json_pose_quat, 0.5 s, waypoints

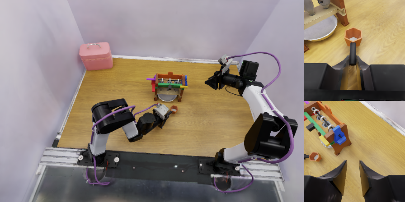R 397 -244 204, 61 70 -37, 75 -66 0, 29. L 258 -38 39, 70 -69 -18, -70 -72 1, 14. Camera -171 36 843, 54 2 -84, 6 -100 2
{"right": {"position": [0.397, -0.244, 0.204], "rotation": [0.229, -0.755, -0.342, -0.510], "gripper": 0.029}, "left": {"position": [0.258, -0.038, 0.039], "rotation": [0.245, 0.714, -0.287, 0.590], "gripper": 0.014}}

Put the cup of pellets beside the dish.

{"right": {"position": [0.397, -0.244, 0.203], "gripper": 0.030}, "left": {"position": [0.259, -0.036, 0.039], "rotation": [0.237, 0.713, -0.283, 0.596], "gripper": 0.000}}
